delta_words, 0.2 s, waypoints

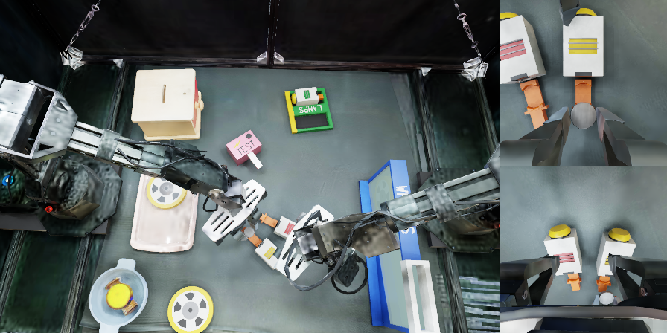R 85 725 100, -13 99 10, -59 1 -80, 56. L -9 736 124, 22 95 -21, -69 0 -73, 23. Camera 784, -1 93 36, 100 1 0

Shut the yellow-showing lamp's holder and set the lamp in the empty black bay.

R left 26 up 4 near 22 cw 5 tipleft 1 open 1 L right 2 up 4 near 1 tipaway 0 close 23
